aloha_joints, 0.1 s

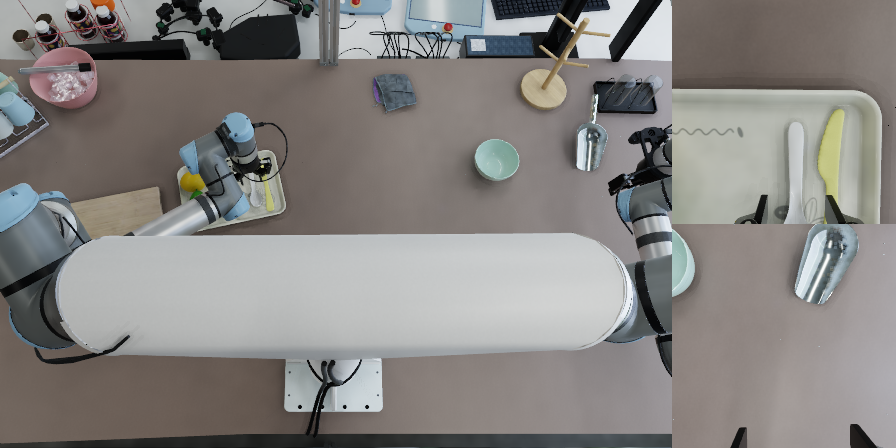R joints 89 -102 102 -86 137 -7, 413 -793 209, 2 5 -100, 18 -98 -4, 88. L joints -42 -123 -84 -100 -118 -71, 528 244 49, 0 0 -100, 22 -98 0, 53. Camera -187 21 1591, 35 -2 -94, -2 -100 1
[-0.734, -2.150, -1.466, -1.753, -2.060, -1.245, 0.61, 1.556, -1.783, 1.775, -1.506, 2.396, -0.116, 1.00]

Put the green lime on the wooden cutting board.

[-0.787, -2.010, -1.682, -1.653, -2.092, -1.222, 1.00, 1.556, -1.783, 1.775, -1.506, 2.396, -0.116, 1.00]
